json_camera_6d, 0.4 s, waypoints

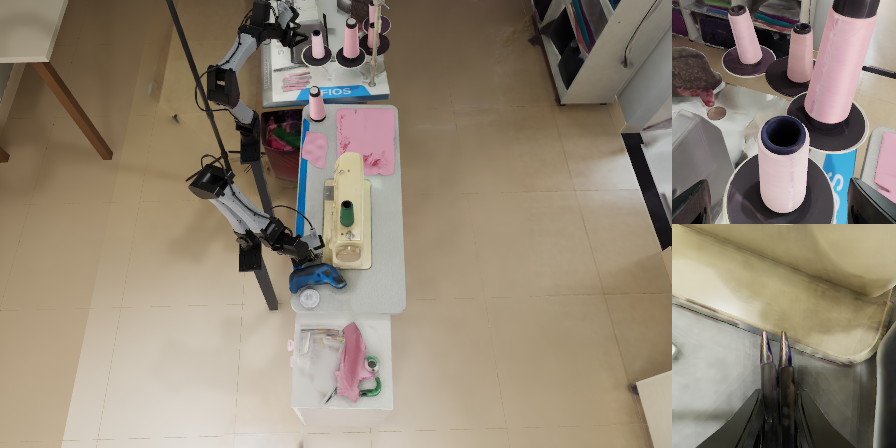R -86 116 1773, 56 28 78, 32 79 -52, 18. L -132 -726 1878, 83 -18 53, 45 79 -43, 68. Camera 1647, -1 -45 -89
{"right": {"position": [-0.086, 0.116, 1.773], "rotation": [0.760, -0.545, -0.355, 0.322, 0.789, -0.522], "gripper": 0.018}, "left": {"position": [-0.132, -0.726, 1.878], "rotation": [0.337, -0.589, -0.734, 0.446, 0.787, -0.427], "gripper": 0.068}}

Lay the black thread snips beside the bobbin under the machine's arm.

{"right": {"position": [-0.094, 0.081, 1.748], "rotation": [0.793, -0.455, -0.404, 0.240, 0.844, -0.480], "gripper": 0.014}, "left": {"position": [-0.132, -0.726, 1.878], "rotation": [0.337, -0.589, -0.734, 0.444, 0.787, -0.428], "gripper": 0.068}}
